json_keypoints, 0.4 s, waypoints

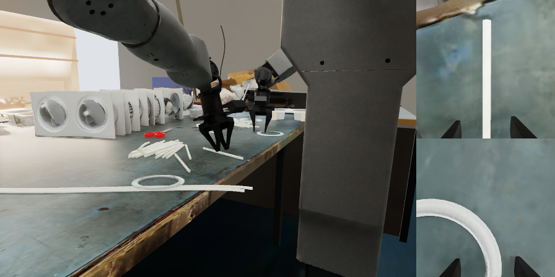R 352 -329 17, -11 33 -94, 94 34 1, 39. L 313 20 22, -34 9 -94, 24 97 1, 35. Camera -71 665 196, 54 -82 -20, -83 -55 0
{"right": {"points": [365.2, -369.0, 129.7, 324.0, -338.9, 17.2, 379.1, -319.0, 17.5]}, "left": {"points": [353.6, 9.5, 134.3, 319.5, 46.8, 22.1, 306.5, -6.6, 21.7]}}

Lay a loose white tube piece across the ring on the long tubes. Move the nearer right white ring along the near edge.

{"right": {"points": [366.2, -367.8, 124.2, 324.5, -338.5, 11.5, 380.9, -318.3, 11.8]}, "left": {"points": [350.9, 8.2, 125.8, 317.2, 46.2, 13.4, 303.6, -8.6, 13.2]}}
